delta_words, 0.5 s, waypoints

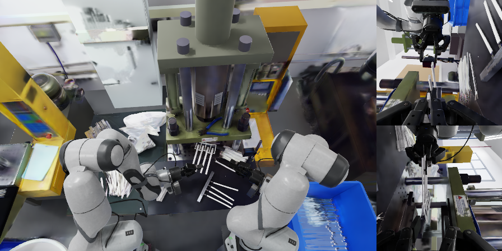R 203 1119 468, -84 -2 53, 3 -100 2, 41. L 40 1144 461, 96 0 29, 1 100 -4, 3. Camera 1327, -2 85 53, 100 2 0

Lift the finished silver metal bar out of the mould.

R right 0 tipaway 0 open 1 L left 18 up 27 near 28 tipaway 3 cw 9 tipright 2 close 3
